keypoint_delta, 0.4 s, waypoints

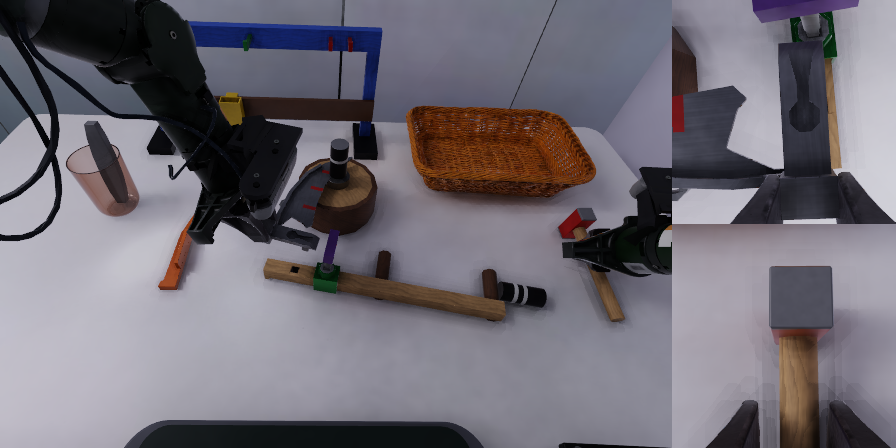R 380 409 315, 0 81 58, 100 -1 1, 29. L -80 346 296, 33 94 -6, -24 2 -97, 24. Camera 439, 2 76 65, 100 -3 0

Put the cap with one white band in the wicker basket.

R471451486464509489541495507 L500500500505499523494500477
